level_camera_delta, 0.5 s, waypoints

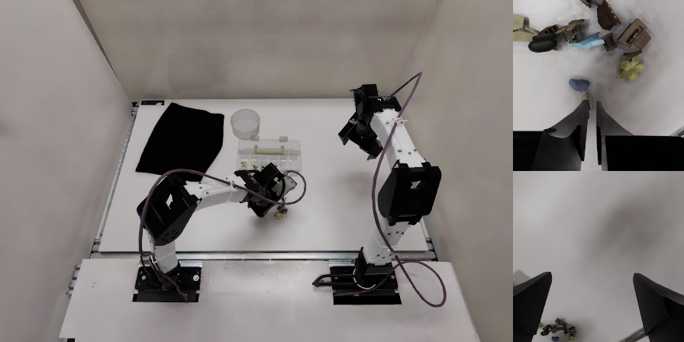R 339 788 571, 29 91 29, 71 -1 -70, 86. L 15 928 407, 30 93 22, 61 -1 -79, 9. Camera 954, -1 85 52, 100 1 0

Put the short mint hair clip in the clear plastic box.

R500500500500500499499 L490400540505531495493
